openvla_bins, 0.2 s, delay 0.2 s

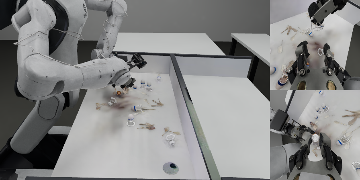R -32 -49 1148, 18 8 98, 64 75 -18, 25. L -83 -26 1212, 47 69 -55, -79 5 -61, 52. Camera 653, 0 -88 -48

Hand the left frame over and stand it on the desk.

114 144 119 123 137 112 0 127 130 127 135 148 135 112
